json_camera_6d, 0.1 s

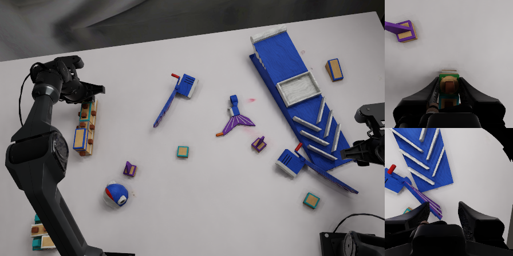R 407 63 703, 12 26 96, 99 -12 -9, 48. L -333 -93 959, 8 18 98, 99 -9 -7, 31. Camera 843, -10 -41 -91
{"right": {"position": [0.407, 0.063, 0.703], "rotation": [-0.091, -0.959, 0.267, 0.989, -0.119, -0.093], "gripper": 0.048}, "left": {"position": [-0.333, -0.093, 0.959], "rotation": [-0.072, -0.980, 0.188, 0.994, -0.086, -0.069], "gripper": 0.031}}

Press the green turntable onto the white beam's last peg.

{"right": {"position": [0.407, 0.063, 0.703], "rotation": [-0.092, -0.959, 0.267, 0.988, -0.121, -0.092], "gripper": 0.048}, "left": {"position": [-0.333, -0.093, 0.959], "rotation": [-0.069, -0.980, 0.187, 0.994, -0.084, -0.069], "gripper": 0.000}}
